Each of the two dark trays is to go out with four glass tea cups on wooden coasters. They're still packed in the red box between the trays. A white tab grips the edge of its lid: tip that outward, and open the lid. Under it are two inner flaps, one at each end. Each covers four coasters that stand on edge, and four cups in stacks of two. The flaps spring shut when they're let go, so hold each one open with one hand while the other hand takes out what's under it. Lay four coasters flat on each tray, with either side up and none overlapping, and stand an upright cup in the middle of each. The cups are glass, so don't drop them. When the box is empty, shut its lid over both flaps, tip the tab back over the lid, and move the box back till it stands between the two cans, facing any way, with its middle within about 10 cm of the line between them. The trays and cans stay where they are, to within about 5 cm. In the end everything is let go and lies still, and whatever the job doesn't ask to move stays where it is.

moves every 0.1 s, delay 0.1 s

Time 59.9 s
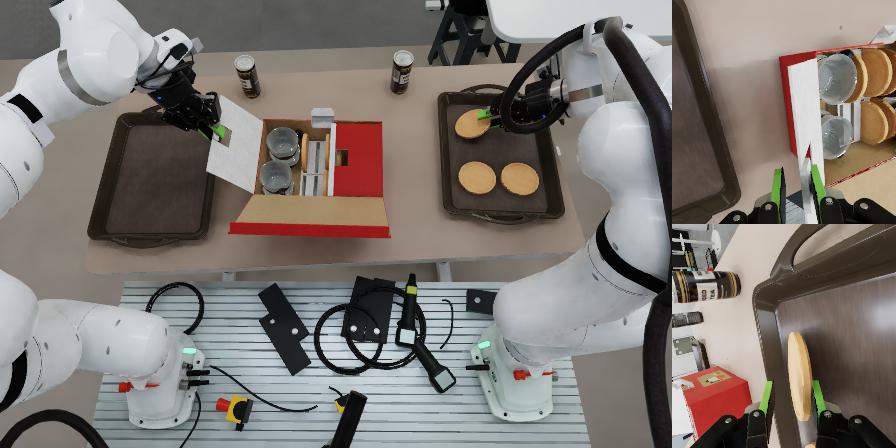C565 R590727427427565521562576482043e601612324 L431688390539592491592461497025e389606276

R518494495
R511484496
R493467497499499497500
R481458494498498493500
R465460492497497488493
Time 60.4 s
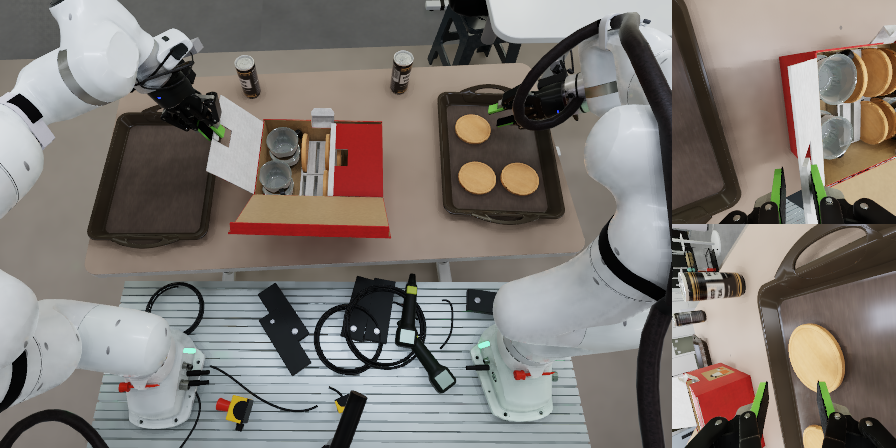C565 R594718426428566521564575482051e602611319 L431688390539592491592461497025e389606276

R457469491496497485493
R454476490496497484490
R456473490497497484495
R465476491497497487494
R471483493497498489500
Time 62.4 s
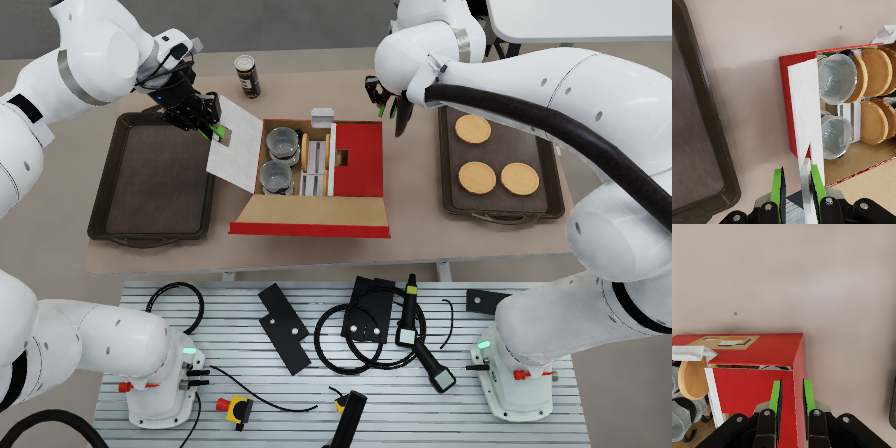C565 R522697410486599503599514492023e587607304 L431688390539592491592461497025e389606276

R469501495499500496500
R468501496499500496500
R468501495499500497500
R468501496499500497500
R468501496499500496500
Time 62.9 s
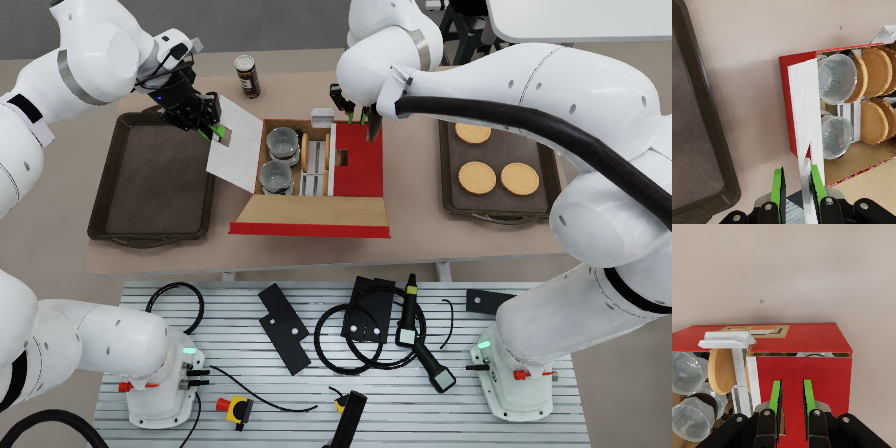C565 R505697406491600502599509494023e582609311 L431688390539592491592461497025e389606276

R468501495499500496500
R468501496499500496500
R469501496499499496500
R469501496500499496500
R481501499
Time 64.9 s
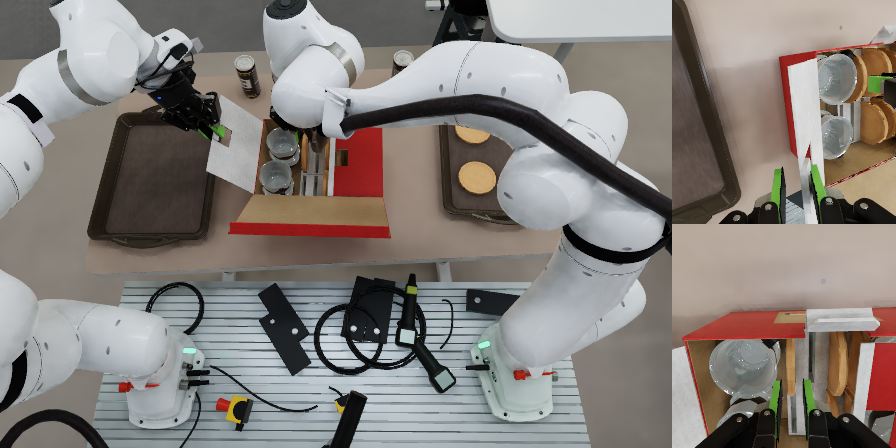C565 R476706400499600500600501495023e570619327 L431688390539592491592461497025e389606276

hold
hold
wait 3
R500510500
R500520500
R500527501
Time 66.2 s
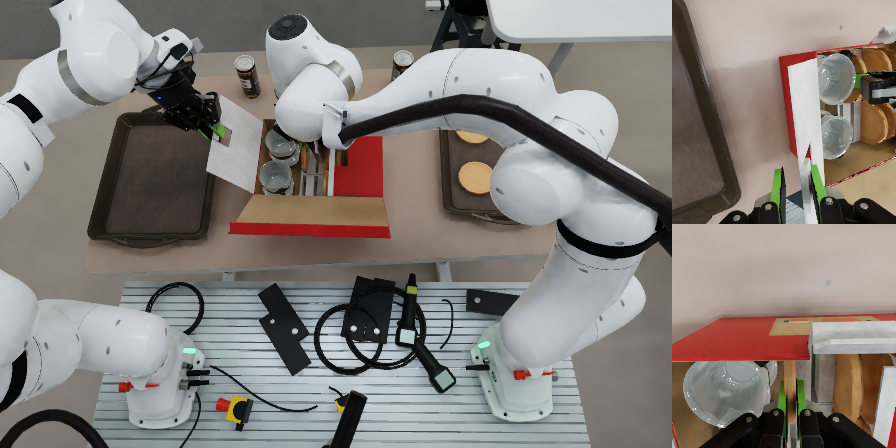C565 R476716401500600500600500496009e569621329 L431688390539592491592461497025e389606276

R501482500500500500493
R501463500500500500493
R501444499500500500493
R500442497
R501446499
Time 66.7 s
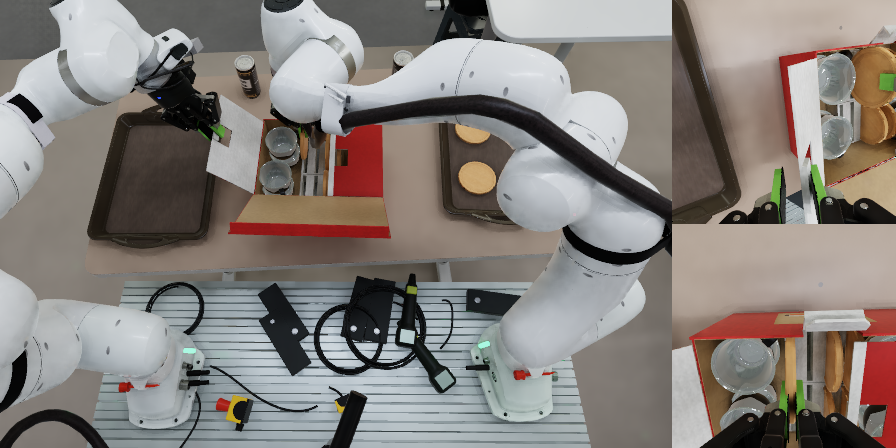C565 R476700401500600501600500495008e570618326 L431688390539592492592461497025e389606276

R504446500
R516459502500501504493
R526473502500501507493
R534494504501501508493
R533501504502502508493
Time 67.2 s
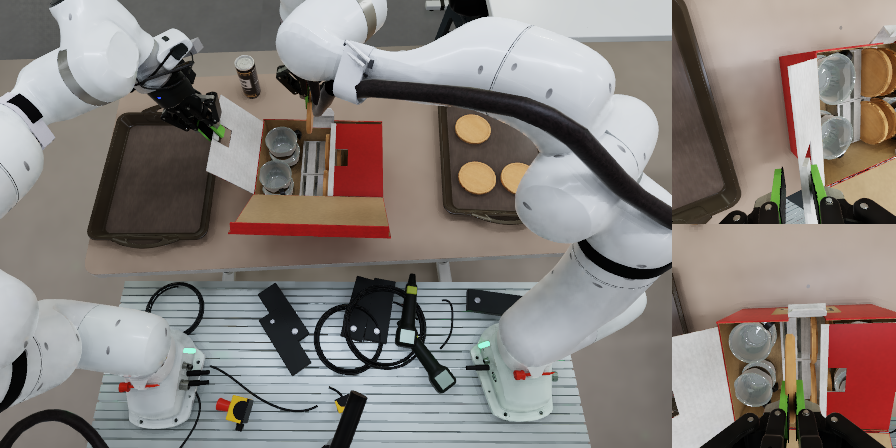C565 R484679403494600501600506494008e575614320 L431688390539592492592461497025e389606276

R531505503502502509493
R534504503502501509493
R534504503501501509493
R532504503501502508493
R532504504502502508493
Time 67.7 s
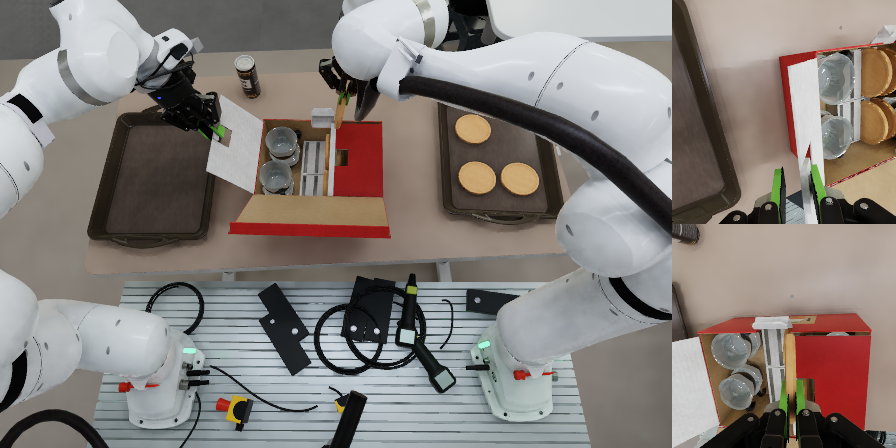C565 R501680406480598503598520491008e584608306 L431688390539592492592461497025e389606276

R533503504502502509493
R533503502502502509493
R533504503502501509493
R532503504502501508493
R532504504502502508493
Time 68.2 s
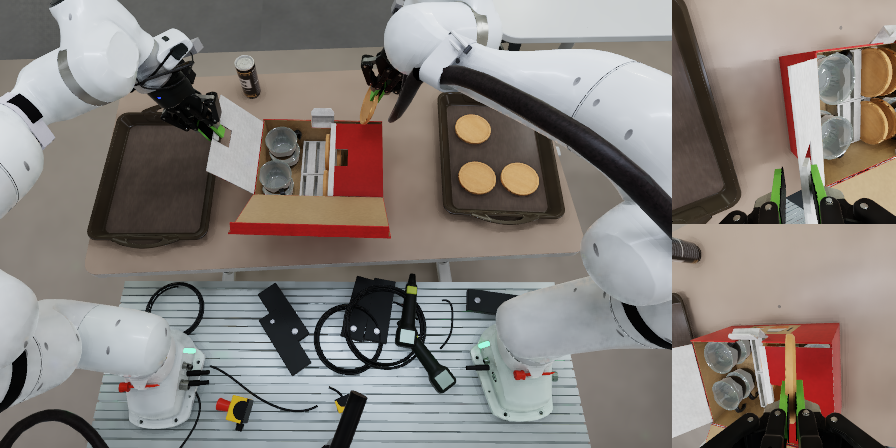C565 R518681409466594507593534488008e590606296 L431688390539592492592461497025e389606276

R533503504502502508493
R533504503502502508493
R533505504501501508493
R532506505502501507493
R532507505502501507493
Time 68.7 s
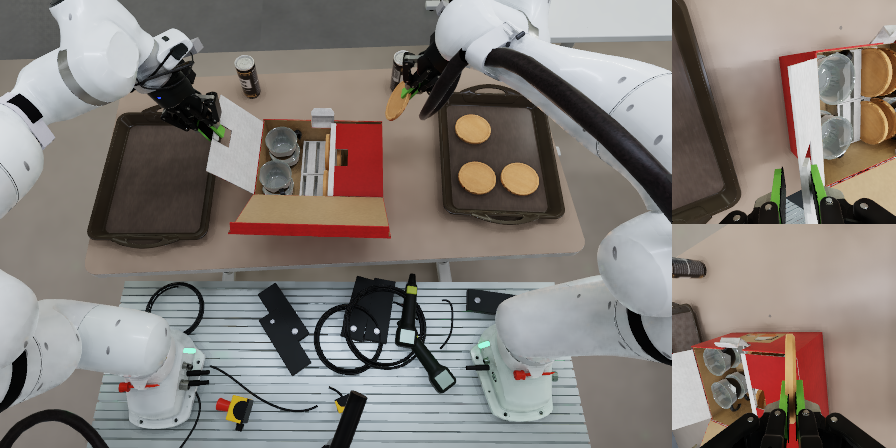C565 R535683412454588510587547486008e594606290 L431688390539592492592461497025e389606276

R532507503502502506493
R532509503501501506493
R531510504501501505493
R531512504501501505493
R530512504501501504493
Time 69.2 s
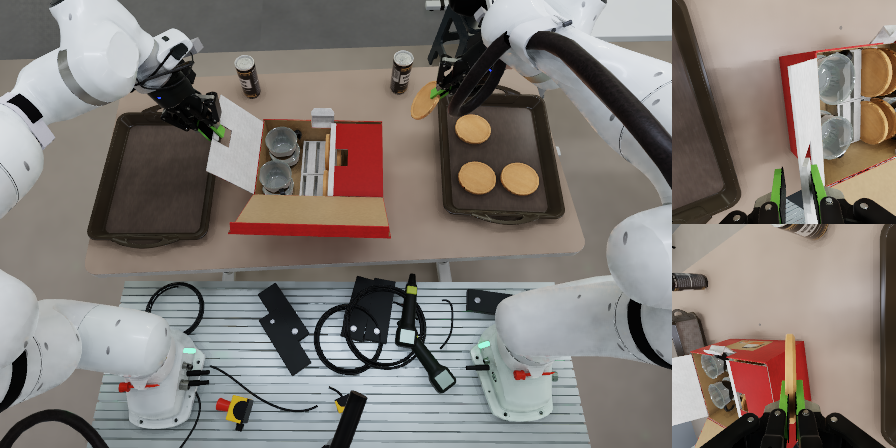C565 R552688415446583512582555485008e597606290 L431688390539592492592461497025e389606276

R530513504501501504493
R530512505501501504493
R531512505501500504493
R531512505501500504493
R531512505501501504493
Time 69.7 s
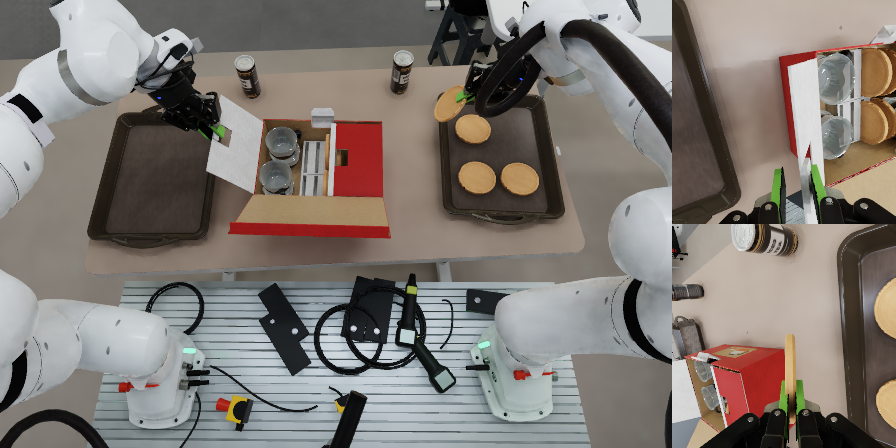C565 R568694417441580514578561484008e599606294 L431688390539592492592461497025e389606276

R530512505501501505493
R530512505501501505493
R531511506501501504493
R531511506501501504493
R530511506501500504493
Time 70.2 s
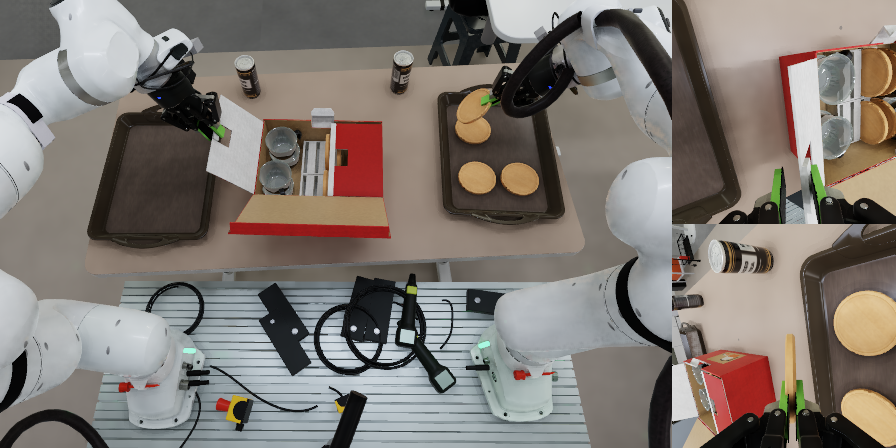C565 R584701420436575516573566483008e600606301 L431688390539592492592461497025e389606276

R531512506501500504493
R531512506501501504493
R530511506501501504493
R531511505501501504493
R531511506501501505493
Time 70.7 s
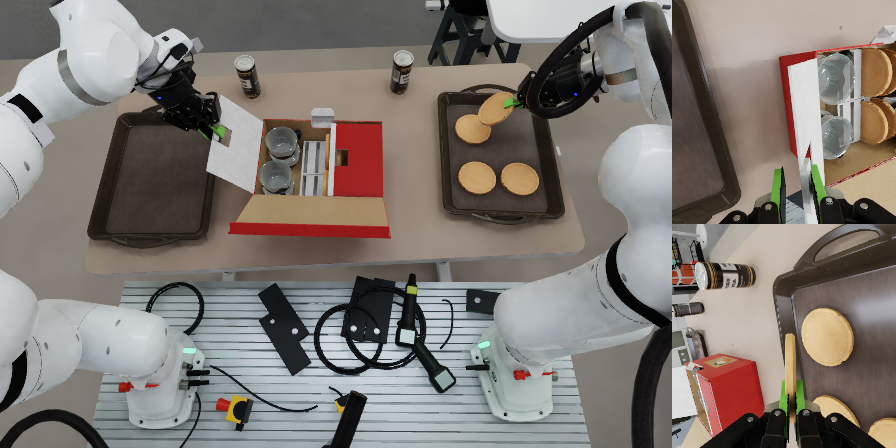C565 R600707423431571518569571483008e602608311 L431688390539592492592461497025e389606276

R531512506501501505493
R530514506501500504493
R526516506501500503493
R515510504
R508512502
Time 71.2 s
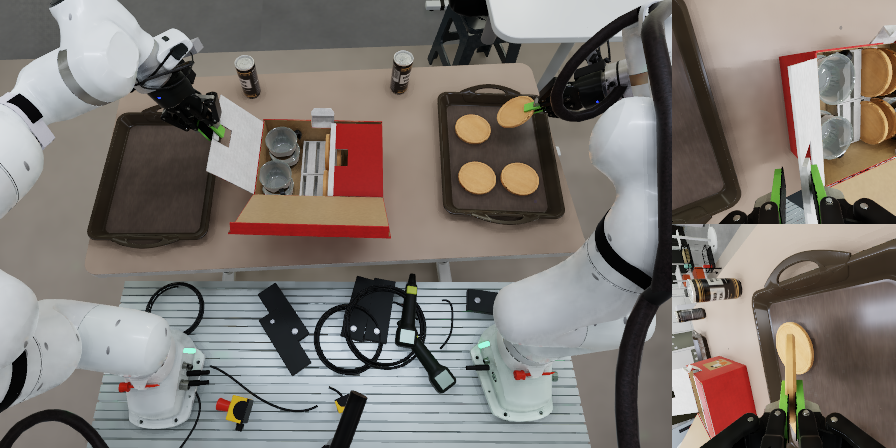C565 R614715425427566519564575483008e605613324 L431688390539592492592461497025e389606276

R504512501501501501493
R506517502
R506516501
R503506502
R501504502
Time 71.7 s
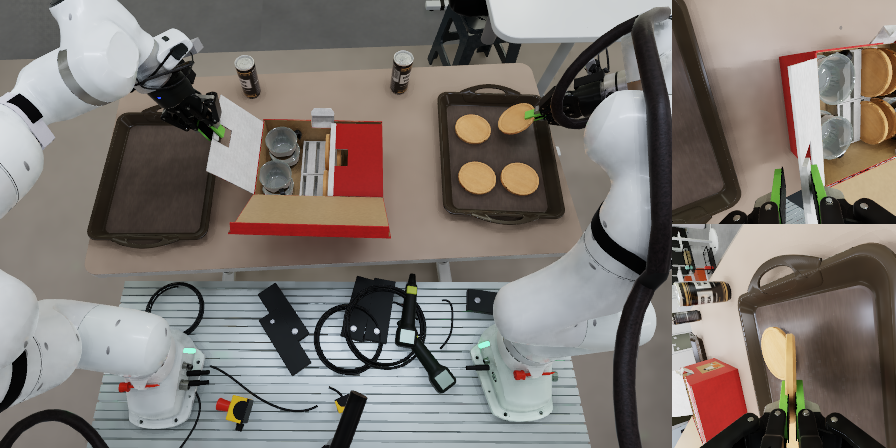C565 R617721426427565519563576483008e606615329 L431688390539592492592461497025e389606276

R501505501
R501509501
R500508501
R500507501
R500507500
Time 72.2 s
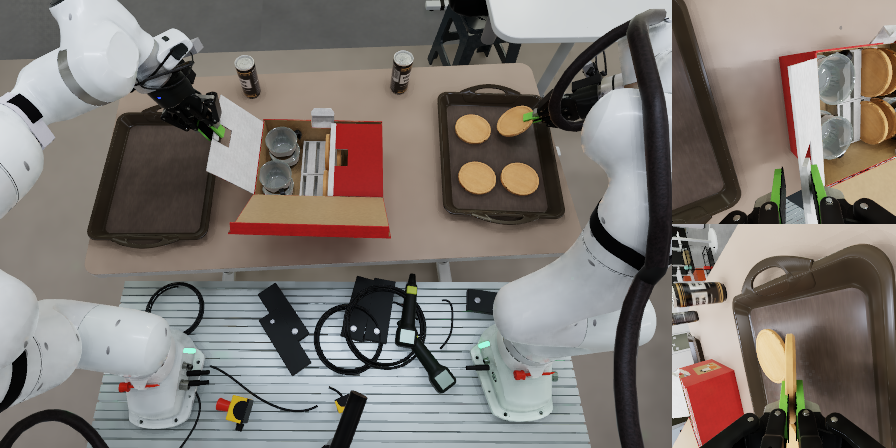C565 R617724426427565519563576483008e606616330 L431688390539592492592461497025e389606276

R501505500
R501502500
hold
hold
hold
R500501501500500501540
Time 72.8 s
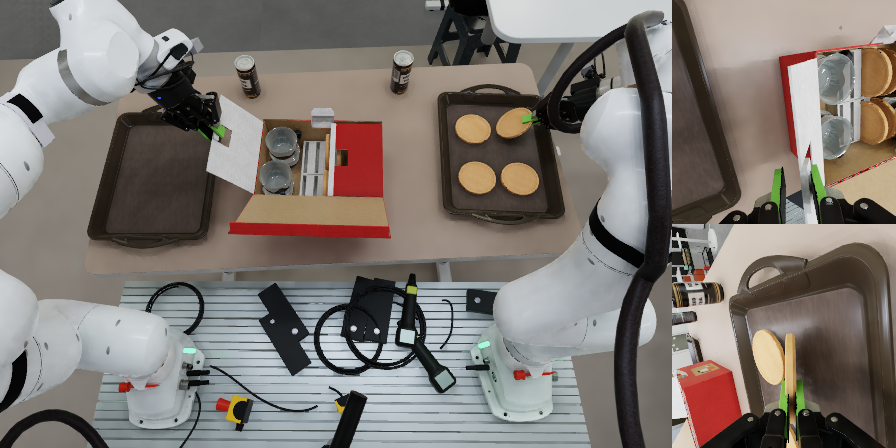C565 R617726426427565520563576483008e607617331 L431688390539592492592461497025e389606276

R500502500500500501540
R501503500500500501540
R502503500500500500531
R510503498500500500521
R518503495500500500512
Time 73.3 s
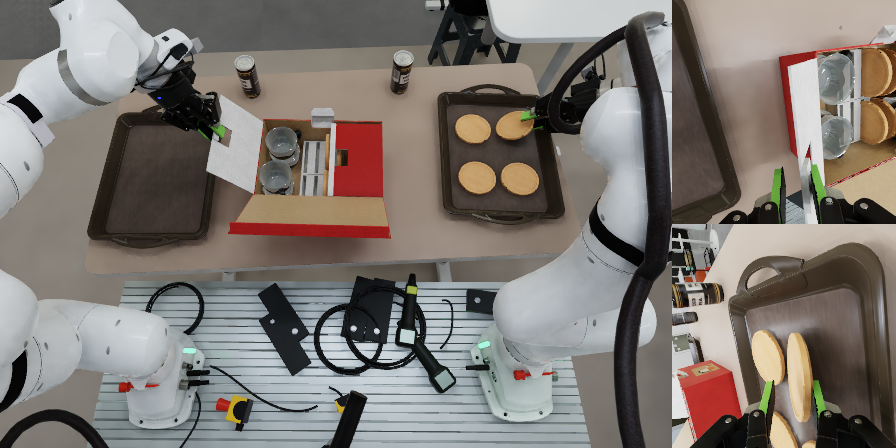C565 R618727426426565520562576483043e607617331 L431688390539592492592461497025e389606276

R518493494
R511482496
R491466498499498497500
R478459495498498494500
R461460493498498490495
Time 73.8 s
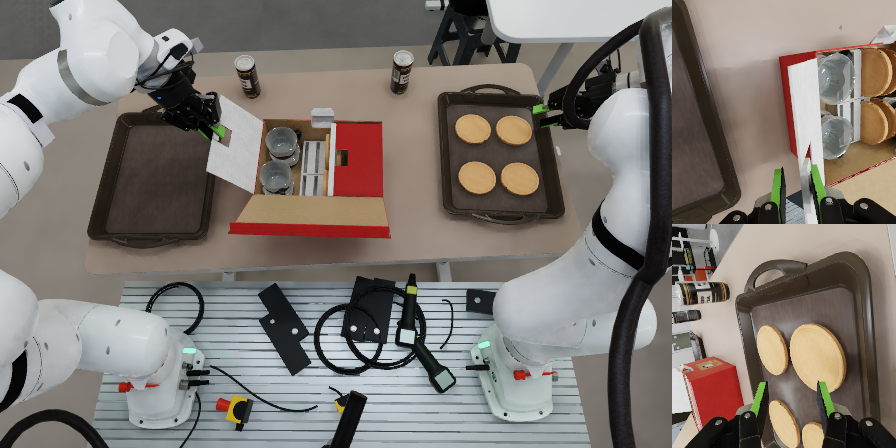C565 R621718424427566519564575484051e607615327 L431688390539592492592461497025e389606276

R455468492498498489495
R452475491497498488494
R455474492497498488500
R463477493498499490500
R469482494498499493500
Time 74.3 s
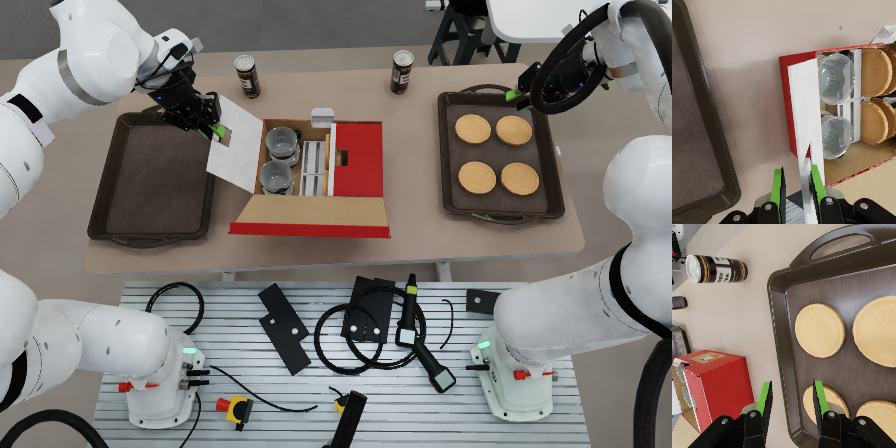C565 R598700421441579514578561485043e602607305 L431688390539592492592461497025e389606276

R473491495498499493500
R469492495498498492500
R466494494499499492494
R468497494499499493494
R469501495499499493493
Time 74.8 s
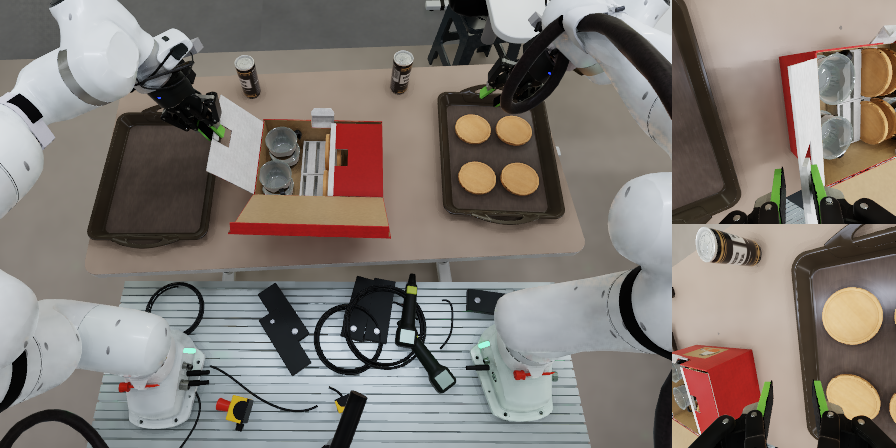C565 R581695418451586511585550486039e599606296 L431688390539592492592461497025e389606276

R467502495498499493500
R467502495498499493500
R468502495499499493500
R468502496499499492500
R467502495499499492500
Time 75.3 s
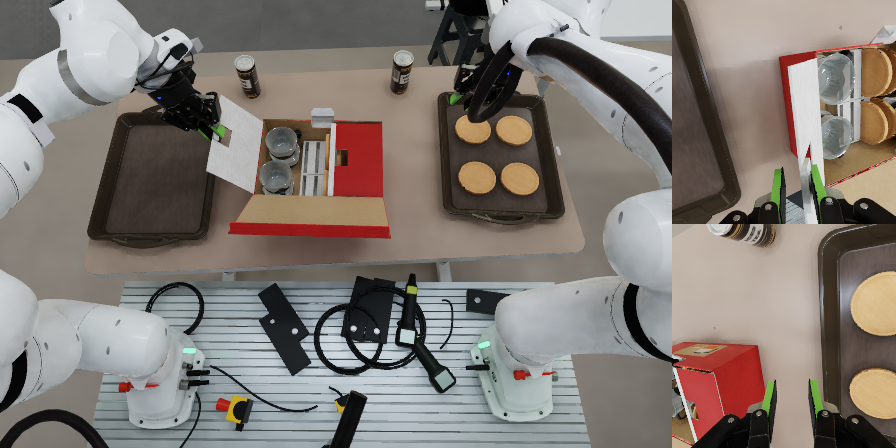C565 R564695415462592508591539488035e597606293 L431688390539592492592461497025e389606276

R467501495498499493495
R468501497499499493495
R468502497498499493494
R467502497498499493500
R467501497499499493500
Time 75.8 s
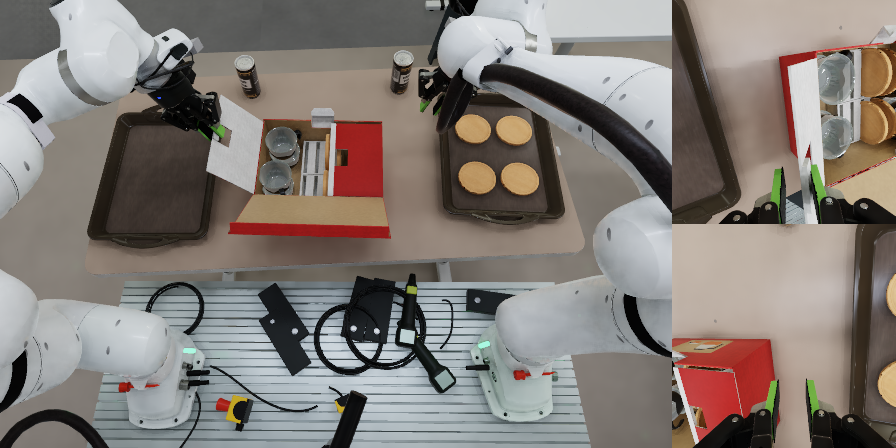C565 R546696412473596505596527490028e593606295 L431688390539592492592461497025e389606276

R467501497499499493500
R466501496499499494500
R468502497498499495500
R468501497499499495500
R467501496499499495500
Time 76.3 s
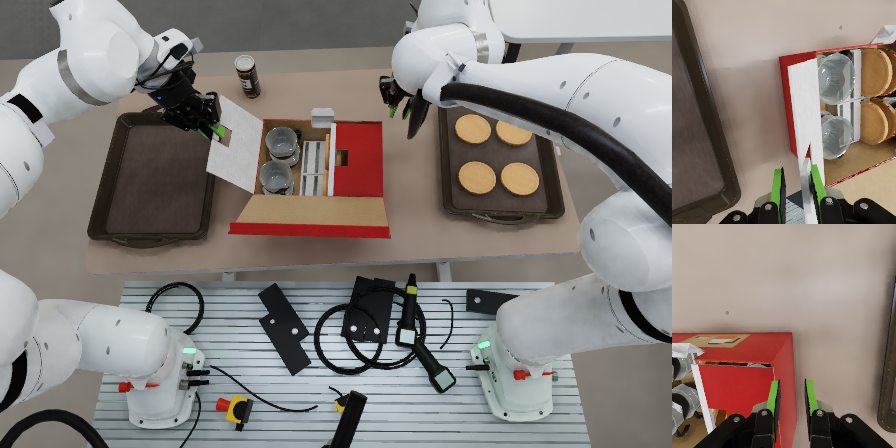C565 R529697409483599503598517492027e589606300 L431688390539592492592461497025e389606276

R466501496499500496500
R467501497499500497500
R468502498499500497500
R467501496499500497500
R466501496499500496500
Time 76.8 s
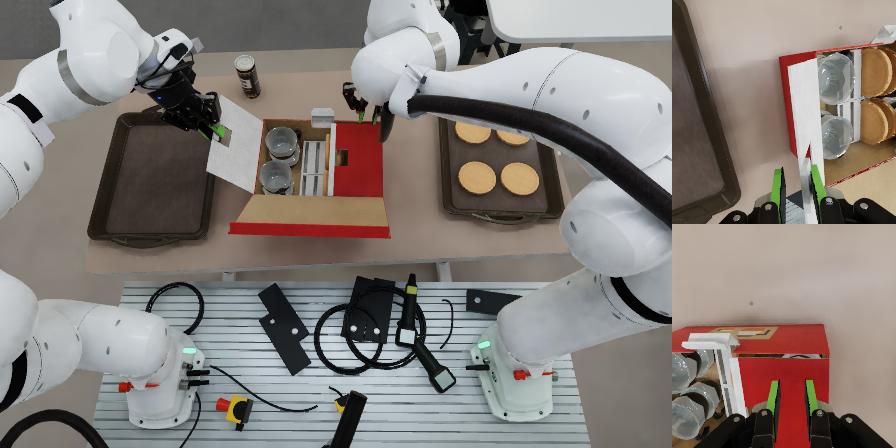C565 R511697406489599502599511493027e585608307 L431688390539592491592461497025e389606276

R466501497499499496500
R466501497499499496500
R467501497499500497500
R467501497500500497500
R466501497500500497500
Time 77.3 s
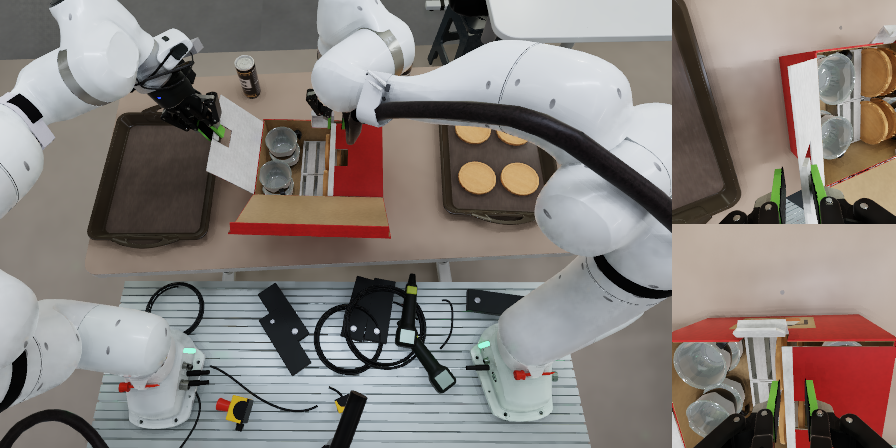C565 R493698403494600501600506495027e578612316 L431688390539592491592461497025e389606276

R467501497499500496500
R468501497499500496500
R480500499
R484504500
R487507500500500498500
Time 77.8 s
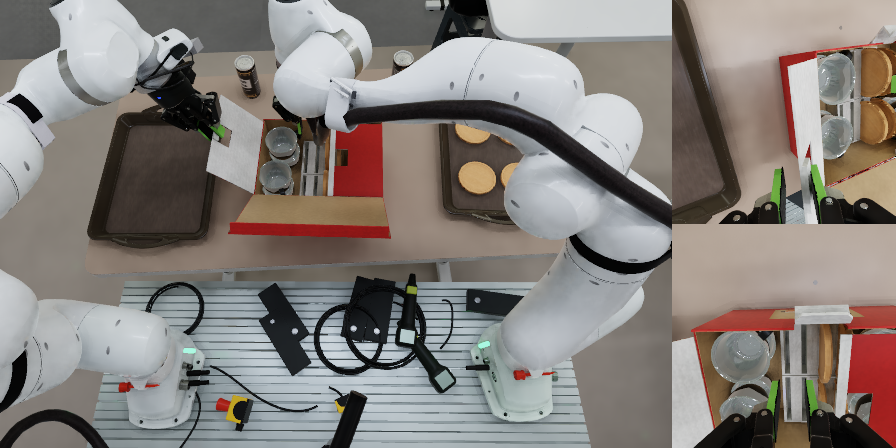C565 R478698401498600500600502495027e571617324 L431688390539592491592461497025e389606276

R482509499
R487507500
R495505502
R498507501
R496510501
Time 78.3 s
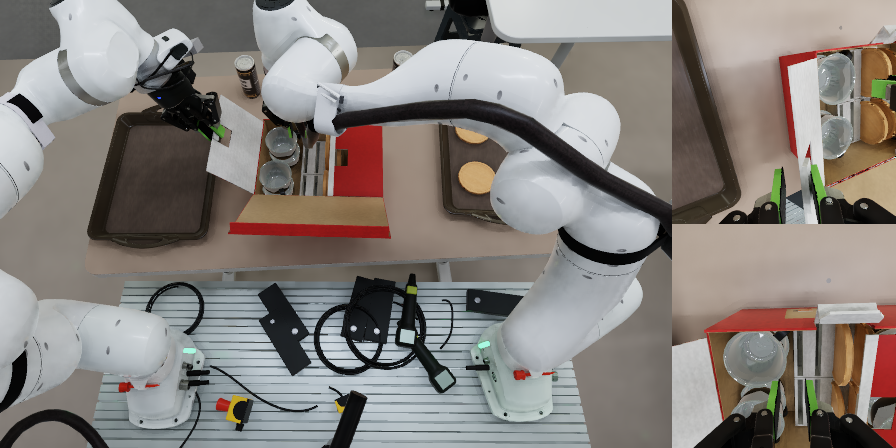C565 R473701400500600500600500495027e567620327 L431688390539592491592461497025e389606276

R495509501
R497507501
R497507501
R497508501
R497506501
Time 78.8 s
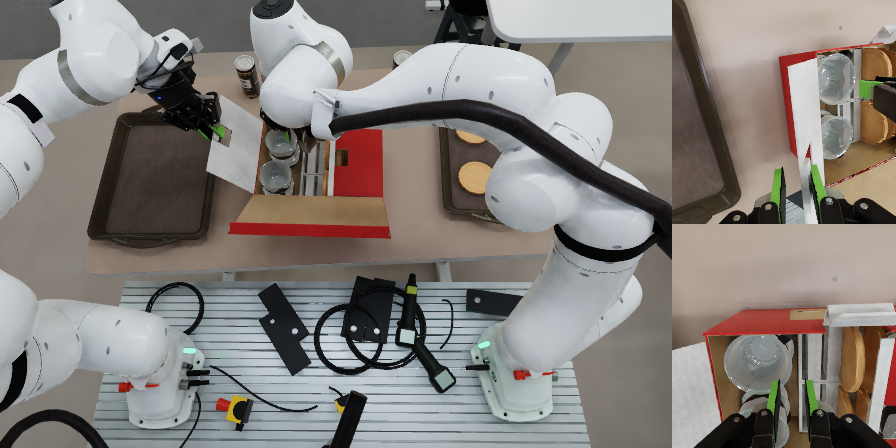C565 R471705400500600500600500495027e566621328 L431688390539592491592461497025e389606276

R499502501
hold
hold
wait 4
R499501503
R499501506
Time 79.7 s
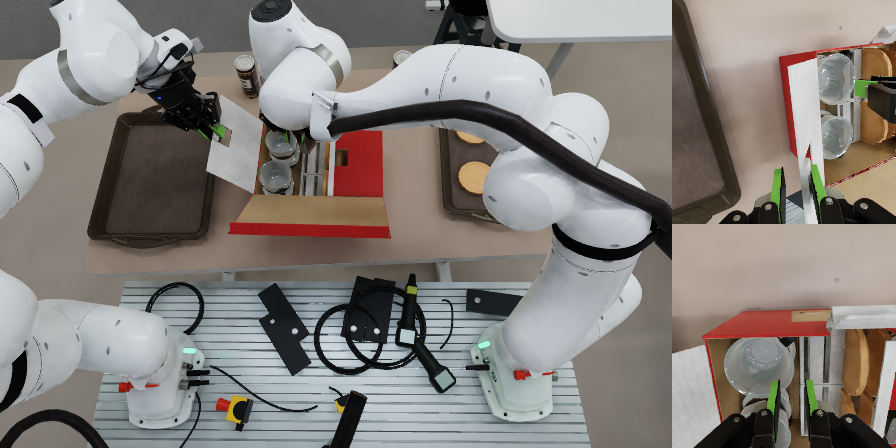C565 R471706400500600500600500495027e566621328 L431688390539592491592461497025e389606276

R498500508
R498499508
R499499504
hold
hold
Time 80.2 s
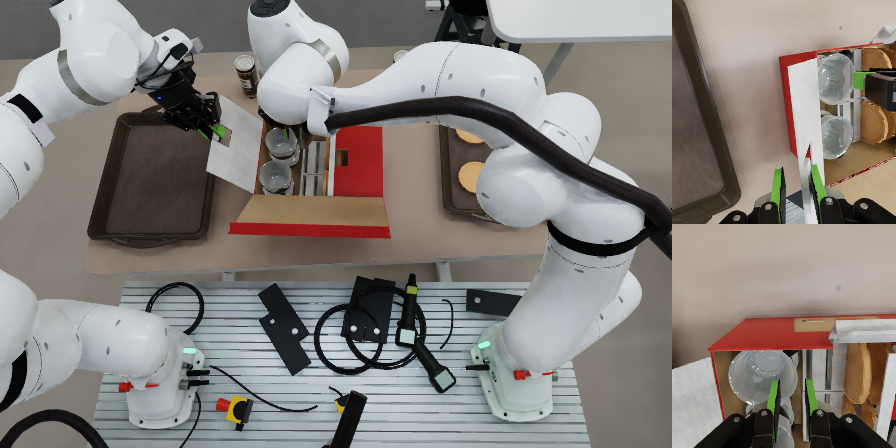C565 R470706403500600500600500495027e564623330 L431688390539592491592461497025e389606276

hold
R500509500499499500500
R500518499
R499524500
R499522500
R500511500501500500474
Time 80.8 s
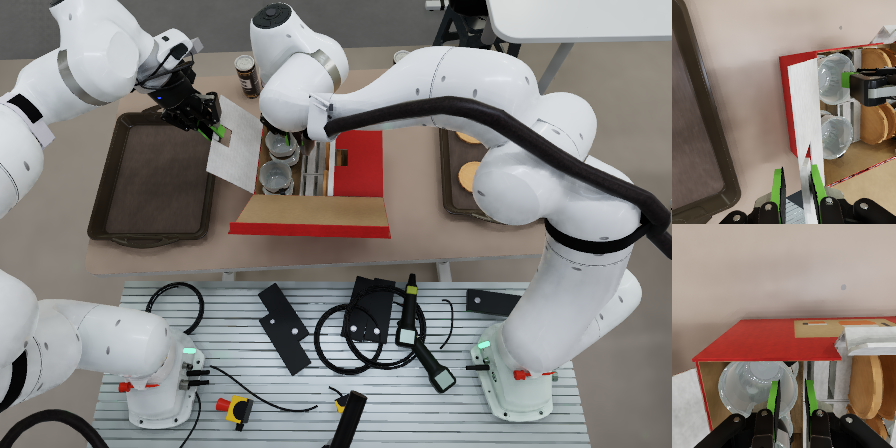C565 R470713403500600499600500496027e564624332 L431688390539592491592461497025e389606276

R500504500501500500474
R499499500500500500477
R500499500500500500487
R502482500500500500494
R504464500500500500494
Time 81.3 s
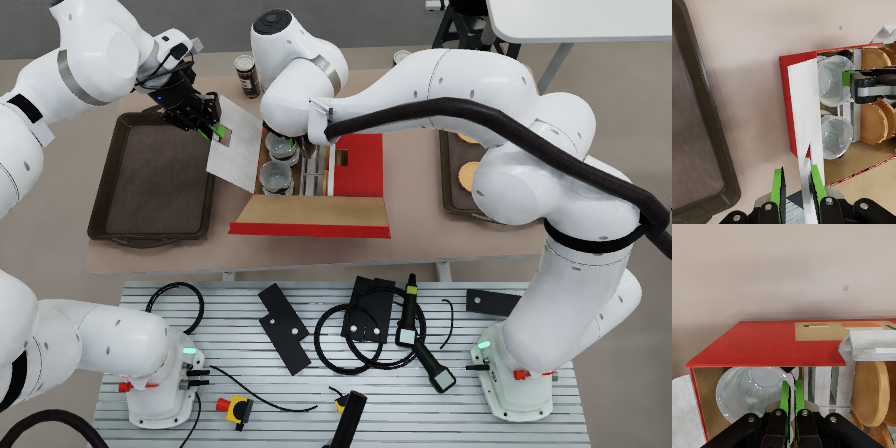C565 R470714403500600500600500496007e564624331 L431688390539592491592461497025e389606276

R515447499500500500494
R524445498
R531458498
R532466499
R532482501
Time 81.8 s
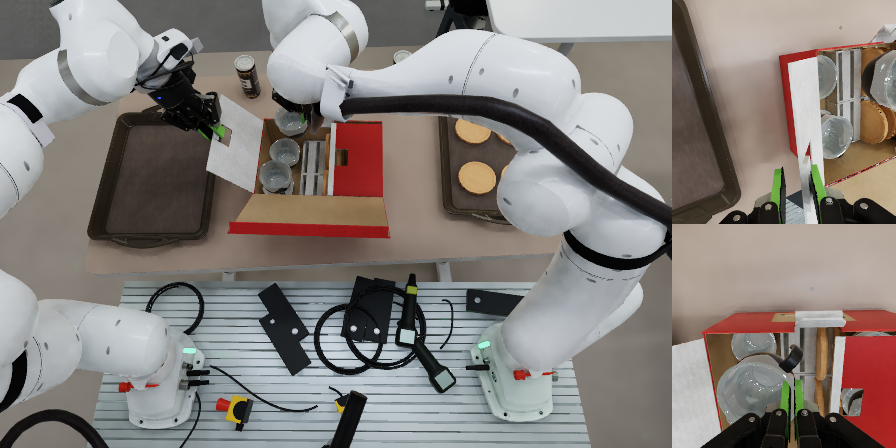C565 R480691403501600500600499496006e570617324 L431688390539592491592461497025e389606276

R533492503
R534500503
R533500504
R534499503
R533500504
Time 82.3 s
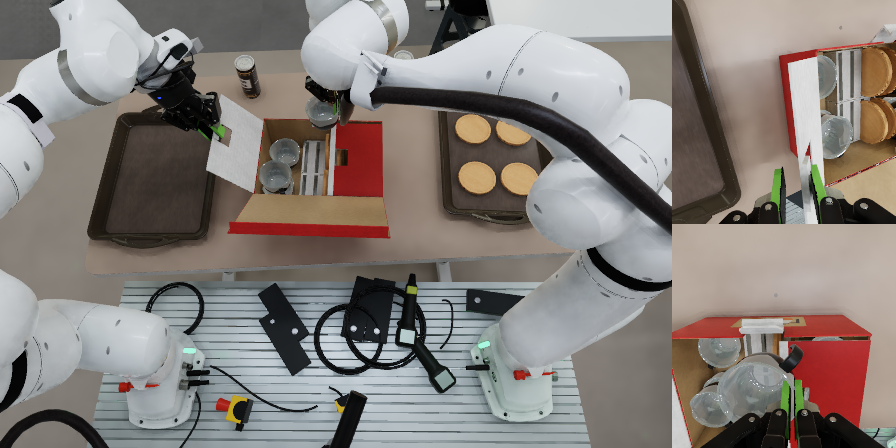C565 R498688406501600500600499496006e578612317 L431688390539592491592461497025e389606276

R533501504
R533500504
R533500504
R533500504500501501495
R533500504
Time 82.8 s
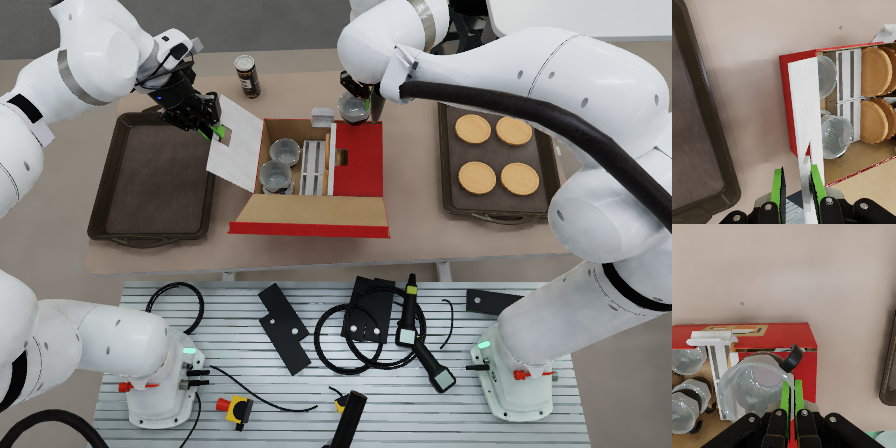C565 R515688409501600500600499496006e583609310 L431688390539592491592461497025e389606276

R533500504
R533500504
R533500504
R532500504
R532501504
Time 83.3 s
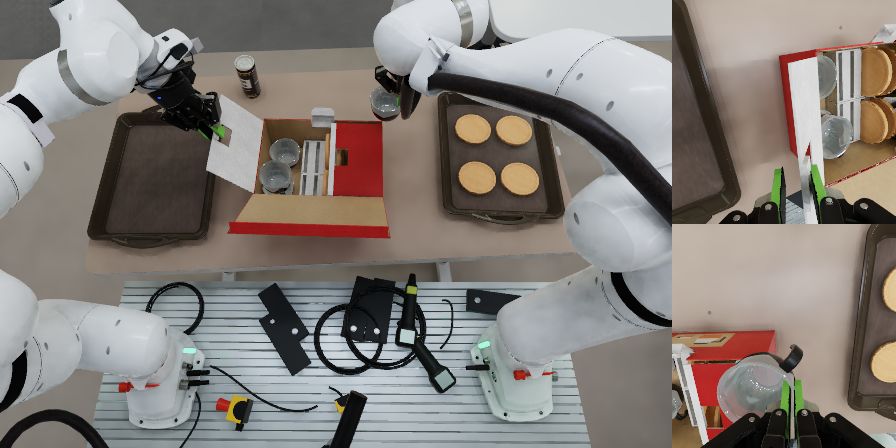C565 R533689412501600500600499495006e588607306 L431688390539592491592461497025e389606276

R532503504
R533505505
R532507505
R531508504
R531510504
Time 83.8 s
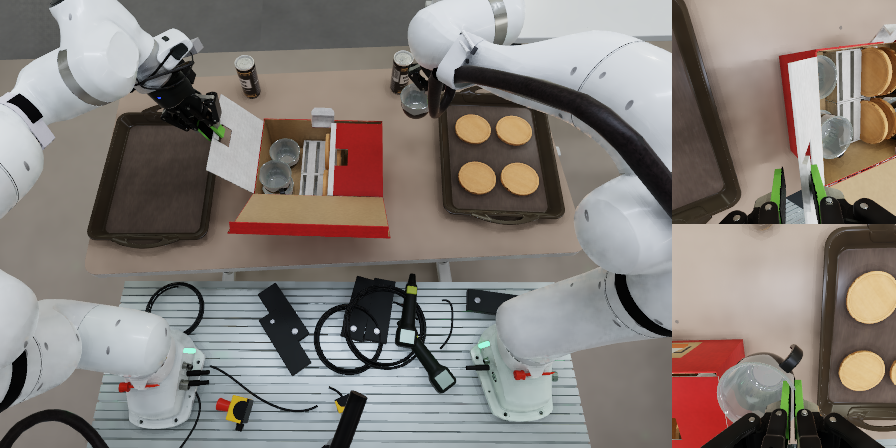C565 R551691415501600499600499495006e590607303 L431688390539592491592461497025e389606276

R531510504
R531510505
R531510505
R531510504
R531510504
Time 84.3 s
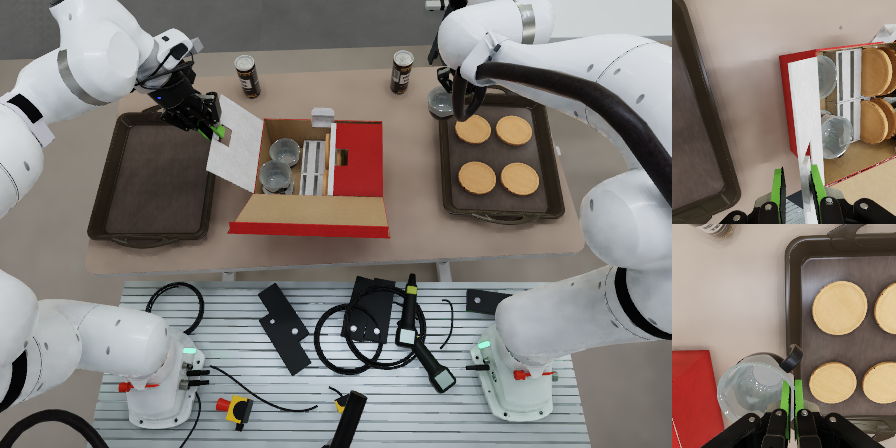C565 R567697418501600499600499495006e593606303 L431688390539592491592461497025e389606276

R531510505
R531510505
R532511506
R531511506
R532510506
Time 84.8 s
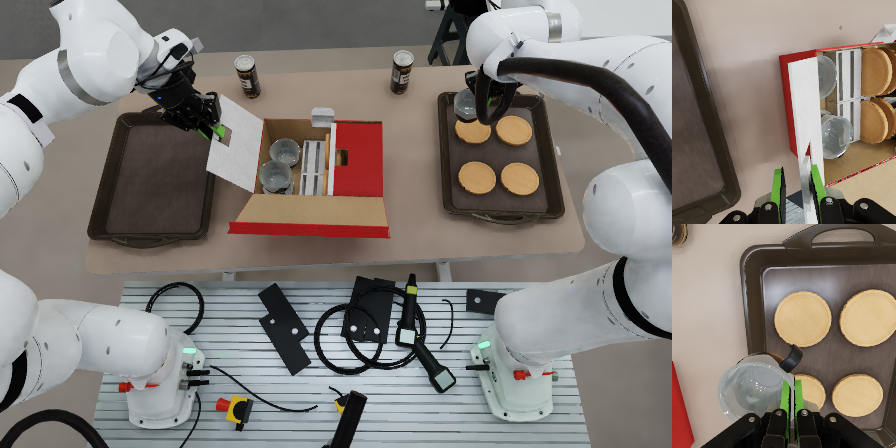C565 R584703420500600499600500495006e594607304 L431688390539592491592461497025e389606276

R532510506
R532511506
R531511506
R531511506
R531510506
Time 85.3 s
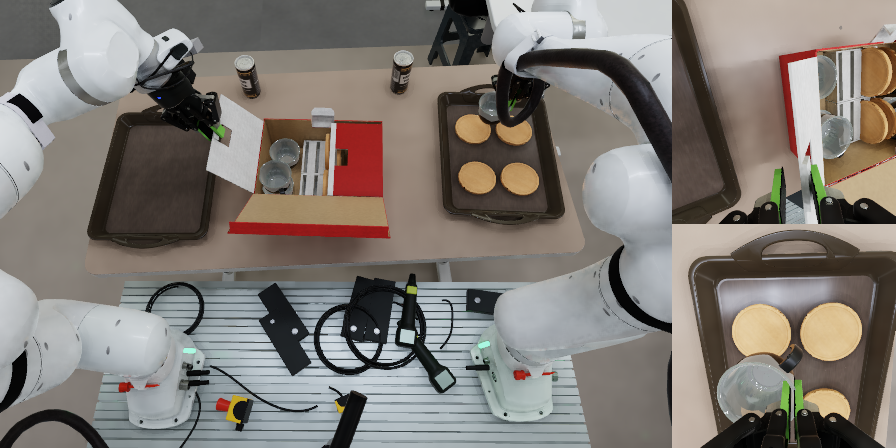C565 R601709423501600499600499495006e596607308 L431688390539592491592461497025e389606276

R531511507
R530511507
R517507505
R512508504
R511509504
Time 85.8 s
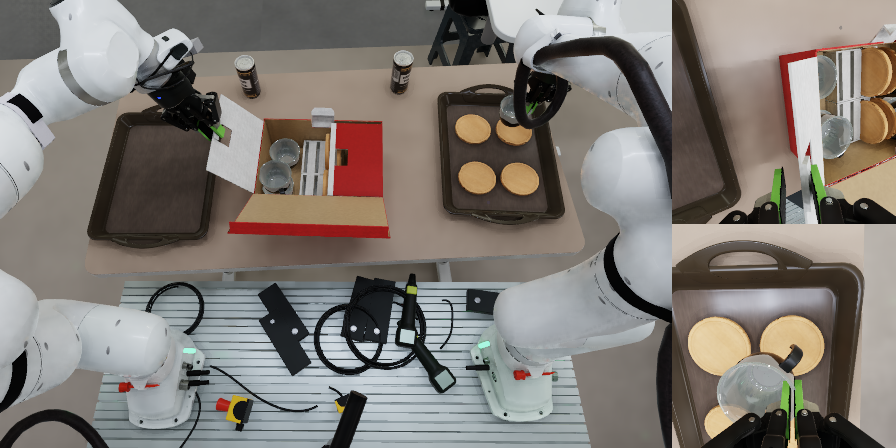C565 R615714425501600499600499495006e598609313 L431688390539592491592461497025e389606276

R516513504
R511509503
R505505503
R504505502
R505507502
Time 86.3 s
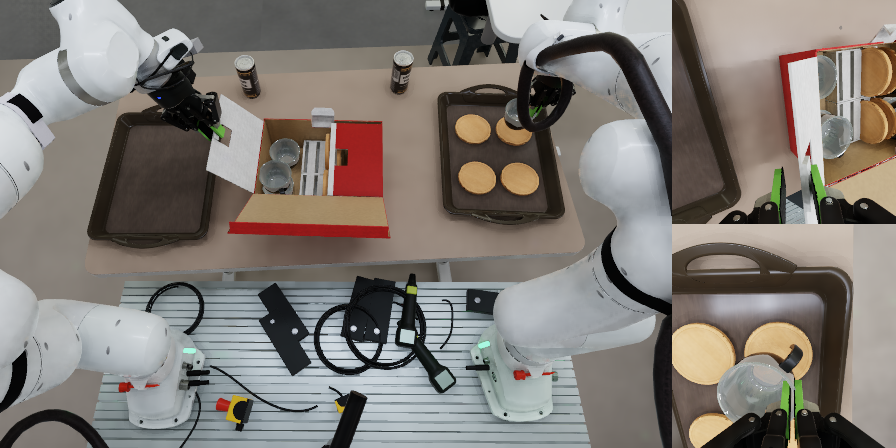C565 R620719426501600499600499495006e598610316 L431688390539592491592461497025e389606276

R504507502
R503505502
R504505502
R505506502
R503504502
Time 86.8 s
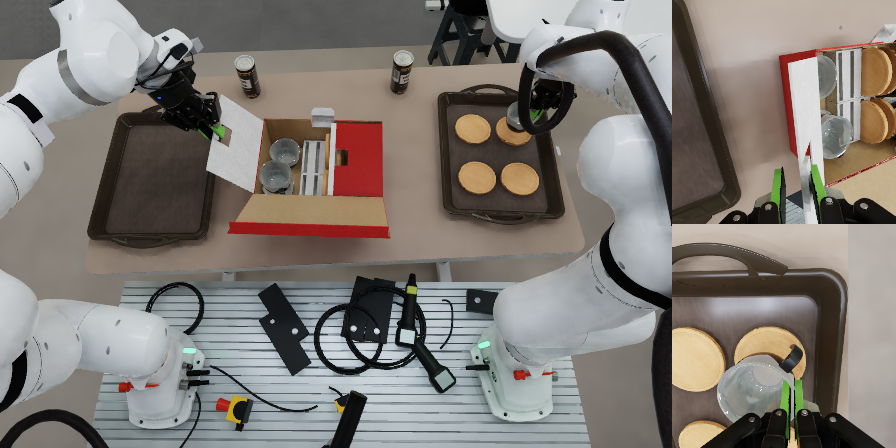C565 R622722427501600499600499495006e599610318 L431688390539592491592461497025e389606276

hold
hold
R499499501
R499499501
hold
hold
